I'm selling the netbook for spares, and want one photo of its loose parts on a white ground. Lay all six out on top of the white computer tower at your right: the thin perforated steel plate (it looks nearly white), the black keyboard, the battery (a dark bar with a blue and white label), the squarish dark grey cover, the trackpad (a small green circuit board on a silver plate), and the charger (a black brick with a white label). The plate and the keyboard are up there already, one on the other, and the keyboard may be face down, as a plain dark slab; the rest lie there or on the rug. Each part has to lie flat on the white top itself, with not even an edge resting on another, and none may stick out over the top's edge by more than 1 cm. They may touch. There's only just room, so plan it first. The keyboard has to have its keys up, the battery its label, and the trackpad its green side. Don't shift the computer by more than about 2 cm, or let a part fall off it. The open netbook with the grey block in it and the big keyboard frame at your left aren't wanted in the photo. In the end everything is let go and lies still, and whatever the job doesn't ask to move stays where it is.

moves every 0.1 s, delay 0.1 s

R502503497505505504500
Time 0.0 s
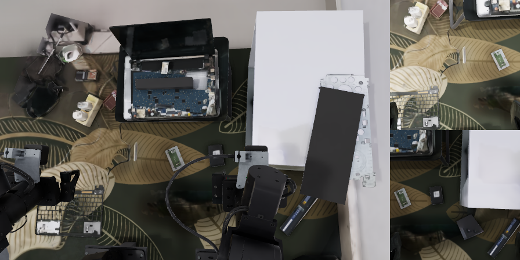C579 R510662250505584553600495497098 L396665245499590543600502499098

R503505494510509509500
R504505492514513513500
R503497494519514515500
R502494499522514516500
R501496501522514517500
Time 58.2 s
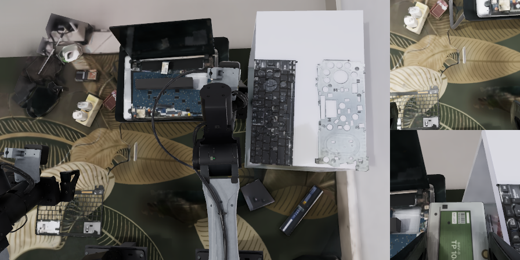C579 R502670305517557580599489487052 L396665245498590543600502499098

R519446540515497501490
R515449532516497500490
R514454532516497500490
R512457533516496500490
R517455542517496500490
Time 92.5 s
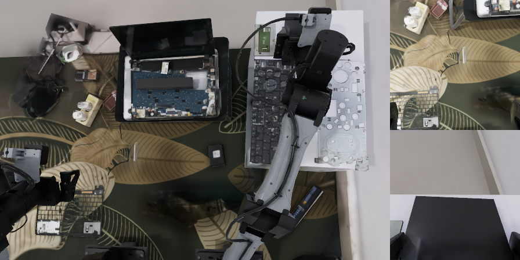C579 R546672337510543590599496491088 L396665245498590543600502499098

R502522503496501501490
R503522503496501501490
R503522503496501501490
R503522503496501501490
R502521503496501501490
R503520503496501501490
R502517503497500501490
R502512502
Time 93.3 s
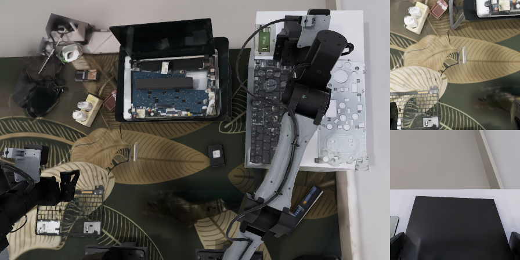C579 R546675338510545589599496491088 L396665245498590543600502499098

R501510501
R500510501
R500509501
R500509501
R500509500
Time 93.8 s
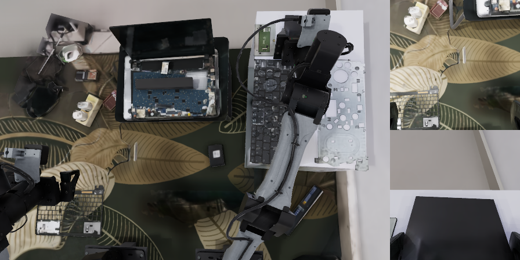C579 R546675338510544589599496491088 L396665245498590543600502499098

R499509500
R499509499
R499509499497500501490
R499508499
R499508499
R500508498497501501490
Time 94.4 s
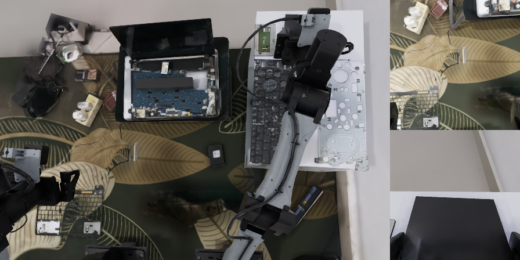C579 R546675339510544589599495491088 L396665245498590543600502499098

R500508497497501501490
R499508498497500501490
R500508497497501501490
R500508497497501501490
R500508498497501501514
R500507497498500501510
R499507498498500502509
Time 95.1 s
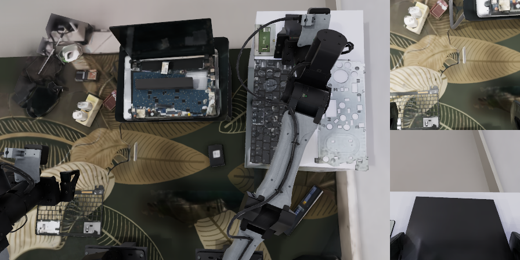C579 R546677339510545589599497490097 L396665245498590543600502499098

R500501498
R499501497
R499501497
R498500498
R499500498
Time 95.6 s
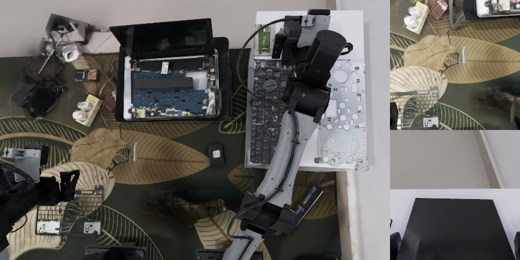C579 R546677339510544589599497490097 L396665245498590543600502499098

R499492498501500499500
R499485498502500498500
R499479498504500497500
R500472497506500497500
R500472497506500497500
R500473497506500497500
R500474498505500498500
R500474498505500498500
R500474498505500497500
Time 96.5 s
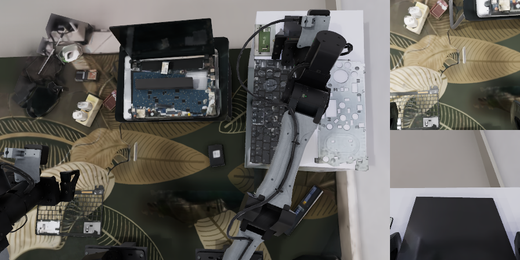C579 R546677339510545589600497490097 L396665245498590543600502499098

R499474499506500497500
R500474499506500497500
R501475499506500498500
R501475500506500498500
R500476501506500498500
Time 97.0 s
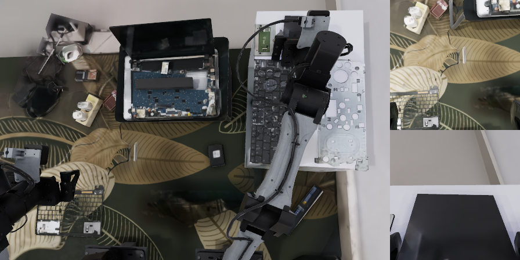C579 R546677338510546588600497491097 L396665245498590543600502499098

R500476502507500498500
R501476503507500497500
R501477503507500497500
R501480504507500498500
R501486504505500498500
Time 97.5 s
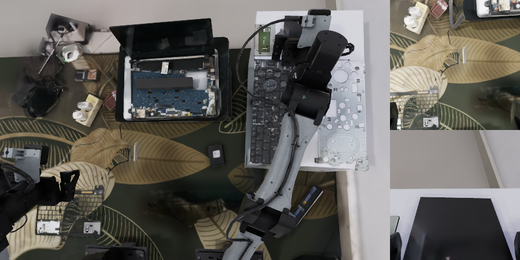C579 R546672338511543590599496490097 L396665245498590543600502499098

R501492503503500499500
R501498502
R501503501
R500506501
R500506501
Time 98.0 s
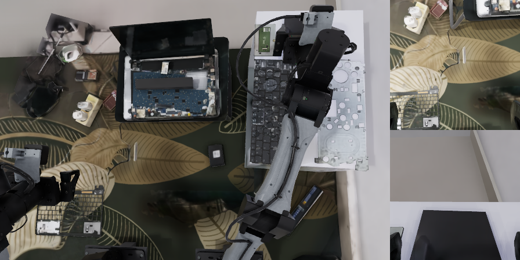C579 R546669338511540591599495490097 L396665245498590543600502499098

R500506501
R500506501
R500506501
R501506500
R500506500
R500506501
R500490500504500499500
R500474500508500497500
R497460498512500496500
R493448495514500494500
R481453487510500494500
R468461482506500493500
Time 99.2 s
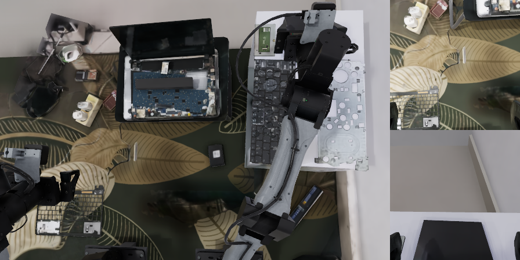C579 R545660337513532594599492488097 L396665245498590543600502499098

R468475485503499495500
R463485485501499494500
R465493483499500494500
R465500479497501494500
R461494477499501493500
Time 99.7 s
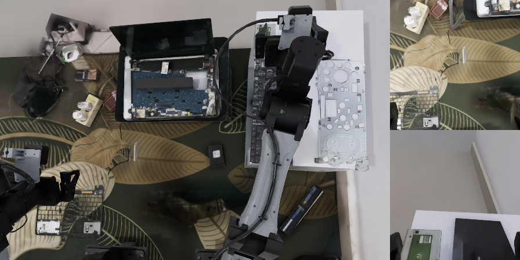C579 R530659331513534593599487491097 L396665245498590543600502499098

R461490476500501493500
R461490475501501493500
R474490482502501494500
R476495481501502494500
R475498479501502494500
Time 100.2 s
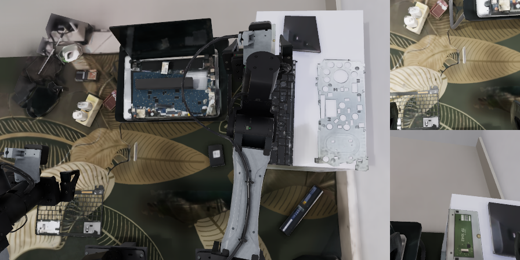C579 R517657325514535593598481492097 L396665245498590543600502499098

R467502474500502494500
R472497480501501495500
R474496480503501495500
R477499478503502495500
R473507473501502495500
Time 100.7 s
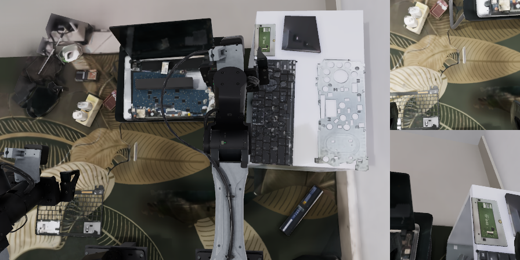C579 R505660317516536592597475492097 L396665245498590543600502499098

R476502480502501496500
R477502479503501497500
R480506477503502497500
R475513472503502497500
R479507479503501498500
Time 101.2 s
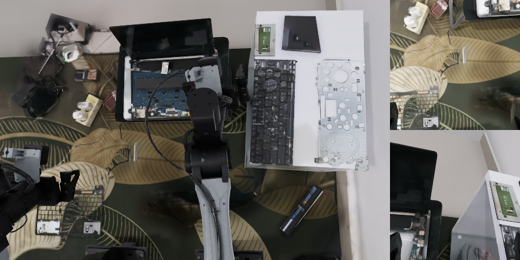C579 R493666308517537591595470495097 L396665245498590543600502499098

R482508479504501500500
R486511478504502501500
R482519472503502501500
R483512479503501501500
R487514481504501502500
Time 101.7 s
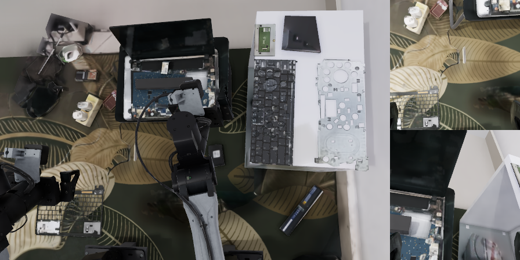C579 R483674299515538591595468498097 L396665245498590543600502499098

R491518480505501503500
R489527474504501503500
R489517481504500503500
R491516483504500504500
R494518483505500505500
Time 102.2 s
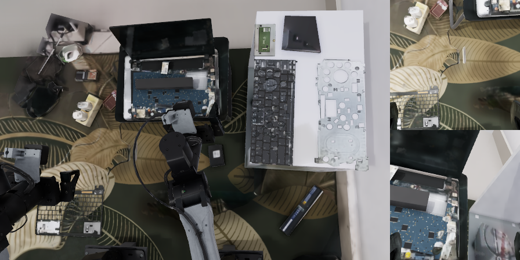C579 R479684292513537592595468499097 L396665245498590543600502499098

R494528477503500505500
R494521482503500504500
R495521484503500505500
R497521484504500506500
R497530479502499507500
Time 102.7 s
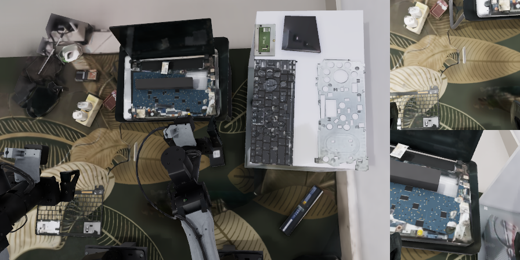C579 R478698284511539592596471501097 L396665245498590543600502499098

R497522484502499506500
R496522485502498507500
R495523485503497508500
R495533480501497508500
R495526485500497506500
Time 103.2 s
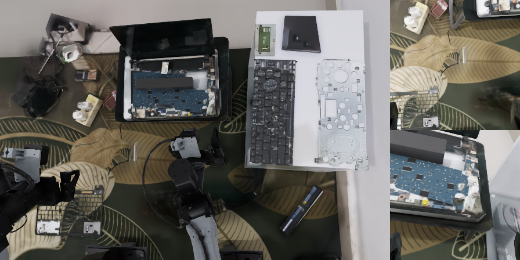C579 R478710277508541591597476502097 L396665245498590543600502499098

R494526487500497507500
R495531486499497507500
R497542480497497507500
R497534484497497505500
R498530485497497506500
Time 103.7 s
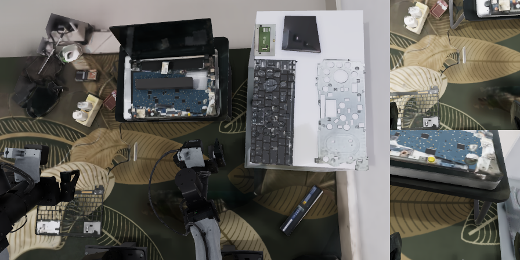C579 R478723271504545589598480505097 L396665245498590543600502499098

R499529486498497507500
R502538482496498507500
R502532484496498506500
R505529485497499506500
R507526486498499507500
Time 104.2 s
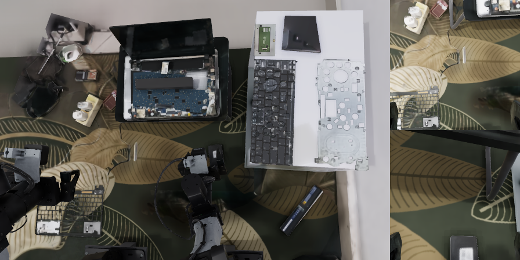C579 R478734266500550587598485509097 L396665245498590543600502499098

R510534483496499507500
R508528484496499506500
R507519488498498506500
R506512491499498506500
R508513490498498506500
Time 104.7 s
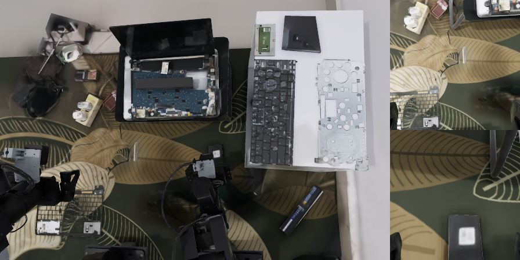C579 R483746262498555583599490509097 L396665245498590543600502499098

R507515488497498504500
R504513488497498503500
R502511489498497502500
R503509490498497502500
R504509489498498502500
